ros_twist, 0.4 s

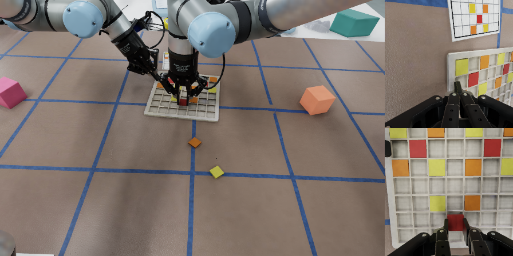R 545 32 28, 0 0 -100, -7 -100 0, 25. L 670 129 20, -4 -55 -84, -7 -83 55, 0. Camera 14 7 500, 67 -1 -75, 3 -100 3

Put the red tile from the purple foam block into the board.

right_twist: {linear: {x: -0.003, y: -0.004, z: -0.013}, angular: {x: 0.00, y: 0.00, z: 0.00}}
right_gripper: {position: 0.000}
left_twist: {linear: {x: 0.000, y: 0.000, z: -0.001}, angular: {x: 0.00, y: 0.00, z: 0.00}}
left_gripper: {position: 0.000}
